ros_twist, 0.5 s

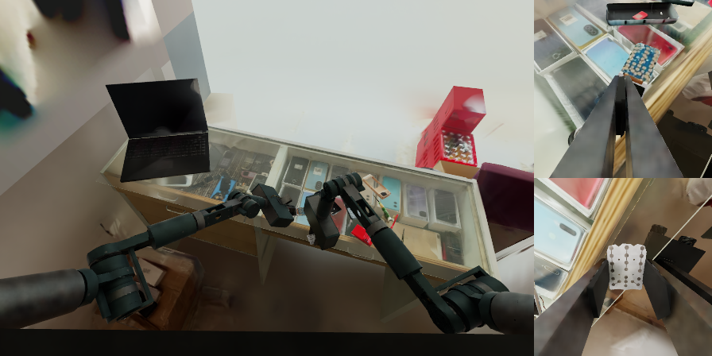R 504 -149 12, 1 0 -100, -95 -30 -1, 34. L 612 -70 23, 32 -62 -71, -89 -46 0, 0. Base. Camera 108 2 832, 63 2 -78, 1 -100 -1

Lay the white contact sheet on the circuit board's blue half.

right_twist: {linear: {x: -0.001, y: -0.003, z: 0.024}, angular: {x: 0.00, y: 0.00, z: 0.00}}
right_gripper: {position: 0.032}
left_twist: {linear: {x: -0.001, y: -0.001, z: 0.000}, angular: {x: 0.00, y: 0.00, z: 0.00}}
left_gripper: {position: 0.000}
cmd_vel: {linear: {x: 0.000, y: 0.000}, angular: {z: 0.000}}
